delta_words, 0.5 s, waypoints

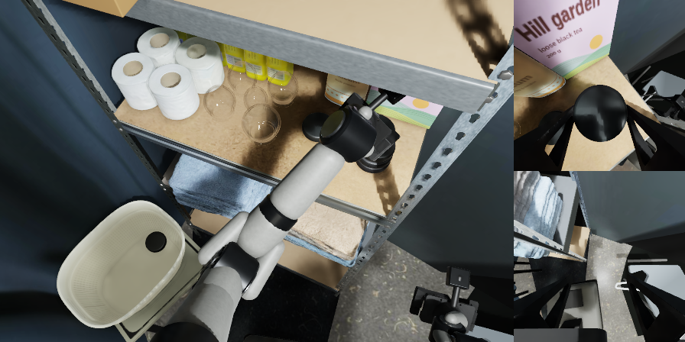R 377 961 138, 15 83 54, 96 0 -27, 89. L 200 640 421, 53 78 35, 54 1 -84, 78. Base. Camera 743, -6 88 46, 100 7 0

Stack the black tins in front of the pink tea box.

R right 0 tipaway 0 close 1 L right 12 down 25 near 12 tipnear 1 ccw 1 close 3 B500500499
